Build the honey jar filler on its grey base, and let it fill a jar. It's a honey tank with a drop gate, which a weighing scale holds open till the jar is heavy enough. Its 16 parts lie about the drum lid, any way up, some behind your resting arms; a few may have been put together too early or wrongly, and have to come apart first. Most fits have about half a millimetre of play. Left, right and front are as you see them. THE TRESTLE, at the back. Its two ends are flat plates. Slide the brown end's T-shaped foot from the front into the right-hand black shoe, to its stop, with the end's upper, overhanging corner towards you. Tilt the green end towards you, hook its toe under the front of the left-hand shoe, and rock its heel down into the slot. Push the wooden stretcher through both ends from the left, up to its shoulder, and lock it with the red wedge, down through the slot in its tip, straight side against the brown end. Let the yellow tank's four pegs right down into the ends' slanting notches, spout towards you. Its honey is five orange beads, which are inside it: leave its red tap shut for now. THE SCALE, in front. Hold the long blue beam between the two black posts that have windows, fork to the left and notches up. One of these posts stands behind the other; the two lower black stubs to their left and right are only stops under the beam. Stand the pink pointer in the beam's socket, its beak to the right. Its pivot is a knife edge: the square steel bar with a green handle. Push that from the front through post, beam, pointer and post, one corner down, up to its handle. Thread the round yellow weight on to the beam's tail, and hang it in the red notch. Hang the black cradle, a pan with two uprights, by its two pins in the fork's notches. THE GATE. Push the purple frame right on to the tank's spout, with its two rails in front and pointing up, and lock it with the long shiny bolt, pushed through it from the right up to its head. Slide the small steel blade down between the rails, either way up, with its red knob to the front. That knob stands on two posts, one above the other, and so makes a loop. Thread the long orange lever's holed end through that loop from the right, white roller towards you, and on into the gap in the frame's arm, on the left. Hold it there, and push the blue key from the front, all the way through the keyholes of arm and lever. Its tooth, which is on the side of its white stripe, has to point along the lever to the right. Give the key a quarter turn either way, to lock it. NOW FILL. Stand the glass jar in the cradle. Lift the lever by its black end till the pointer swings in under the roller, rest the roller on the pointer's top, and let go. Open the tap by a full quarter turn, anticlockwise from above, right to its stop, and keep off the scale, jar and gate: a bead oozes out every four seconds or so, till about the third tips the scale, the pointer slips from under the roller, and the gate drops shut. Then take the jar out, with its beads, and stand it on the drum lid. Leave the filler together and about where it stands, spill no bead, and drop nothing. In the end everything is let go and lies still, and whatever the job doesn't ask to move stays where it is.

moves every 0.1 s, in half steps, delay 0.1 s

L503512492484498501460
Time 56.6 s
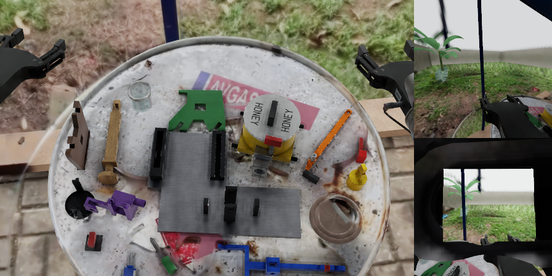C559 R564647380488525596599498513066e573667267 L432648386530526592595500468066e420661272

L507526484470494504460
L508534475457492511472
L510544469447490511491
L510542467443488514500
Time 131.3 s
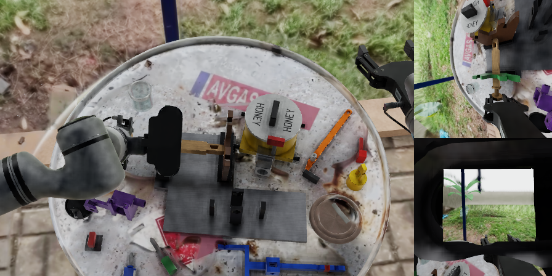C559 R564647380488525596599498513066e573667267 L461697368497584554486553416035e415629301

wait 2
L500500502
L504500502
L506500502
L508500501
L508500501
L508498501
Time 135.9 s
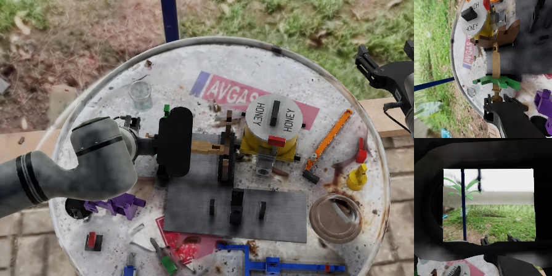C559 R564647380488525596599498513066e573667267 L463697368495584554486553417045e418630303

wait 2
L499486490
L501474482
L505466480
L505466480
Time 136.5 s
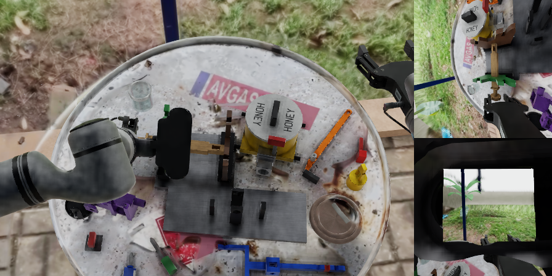C559 R564647380488525596599498513066e573667267 L463693365495584555486553417045e418628303

L503480488
L502494498
hold
hold
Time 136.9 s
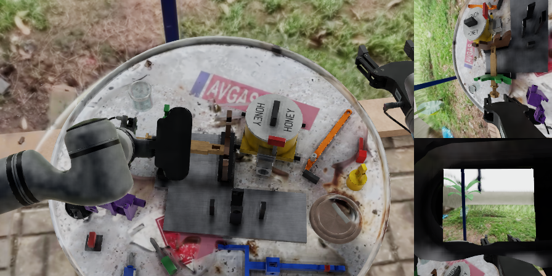C559 R564647380488525596599498513066e573667267 L463691363495584555485553417045e417627303

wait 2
L488504505500500498460
L473510510500500498460
L461520514500498500468
L467524516500498500487
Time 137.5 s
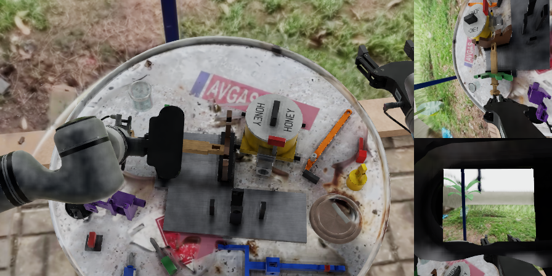C559 R564647380488525596599498513066e573667267 L459692365496584555486554417000e414627301

L479516511
L493518508
L501520512
L503522510
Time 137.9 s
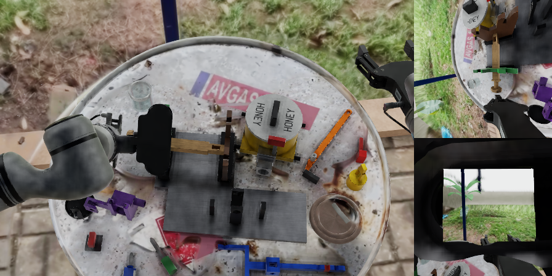C559 R564647380488525596599498513066e573667267 L456696368495584555486554417000e413628300

L502512506
L506506500
L510502499
L514502499
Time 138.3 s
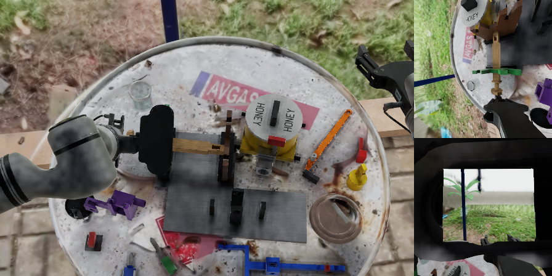C559 R564647380488525596599498513066e573667267 L457697369495584555486554417000e414630300

L514502499
L514502497
L512500497
L512500499
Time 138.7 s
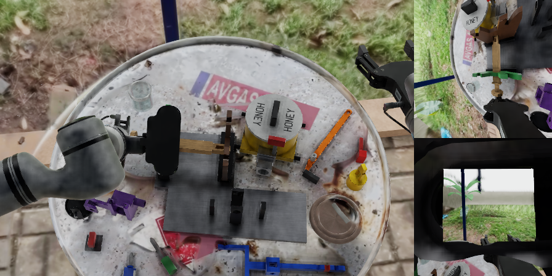C559 R564647380488525596599498513066e573667267 L460697369495584555486554417000e416630301

L508502500
hold
hold
hold
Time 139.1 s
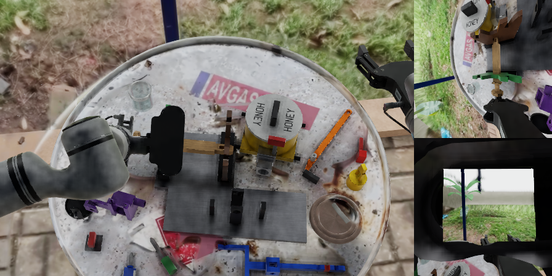C559 R564647380488525596599498513066e573667267 L461698369495584555486554417000e416630301

L506500500
L510500499
L514500499
L514500497
L514500497
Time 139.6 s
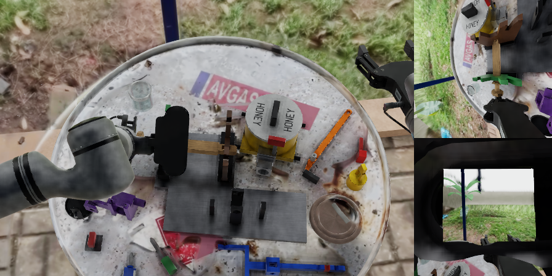C559 R564647380488525596599498513066e573667267 L463698368495584555486554417000e418630302

L514500499
L514500499
L510500499
hold
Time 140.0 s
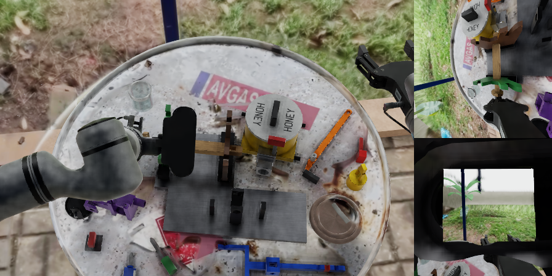C559 R564647380488525596599498513066e573667267 L465698368495584555486554417000e420630303

hold
hold
L497480490500504500500
L491462481
L499434478500522500500
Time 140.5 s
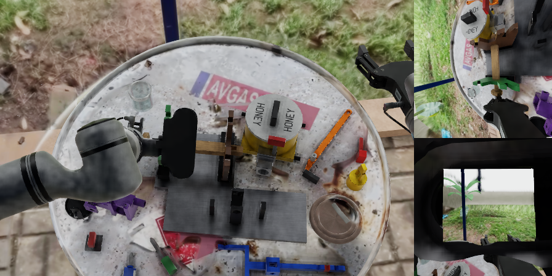C559 R564647380488525596599498513066e573667267 L465694366496583555484554417000e417628302

L506418476498540500500
L522420473502556500500
L538434468504568500500
L555458456506572500500
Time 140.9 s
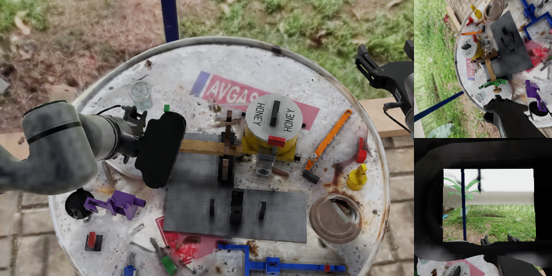C559 R564647380488525596599498513066e573667267 L470680361515583553456554428000e409620299

L567474452512570497500
L573500445516572495500
L573514447520570493500
L563542452522566493500e479564453
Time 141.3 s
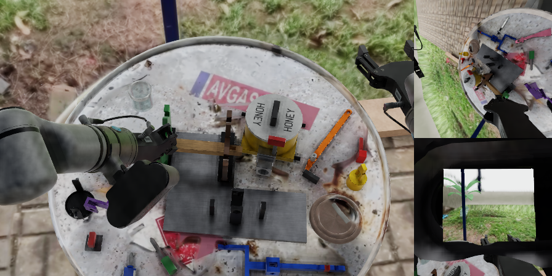C559 R564647380488525596599498513066e573667267 L487676350547576544424561476000e401622291

L557560456525564490500e487574449
L542580471519550489500
L533584486515538489500
L532568498509520491500
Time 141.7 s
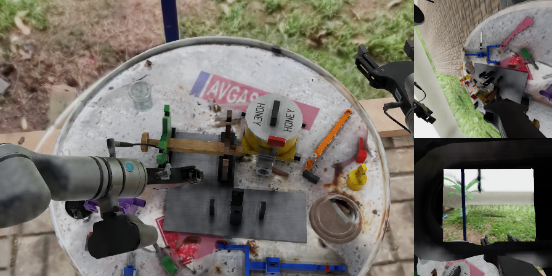C559 R564647380488525596599498513066e573667267 L496692344567567533426564521000e400633284

L534550506502506494500
L524522506
L510504501
hold
